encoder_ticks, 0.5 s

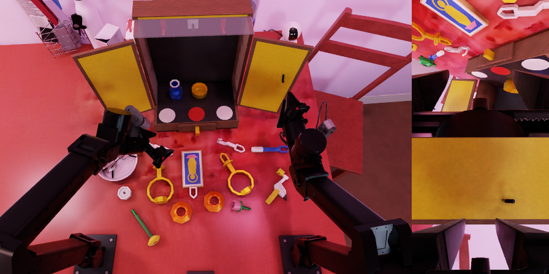R joints 8 79 31 48 6 90, 415 -253 232, 100 6 0, 0 0 100, 40. L joints -20 80 56 -28 27 13, 309 113 145, 35 -61 -71, 71 67 -23, 88. Camera -5 -4 861, 43 -2 -90, 0 -100 2
2139,2945,2400,2596,2113,3074,40,1821,2963,2682,1725,2357,2192,88

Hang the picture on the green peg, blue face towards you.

2139,2945,2400,2596,2113,3074,40,1713,3064,2798,1580,2280,2622,88
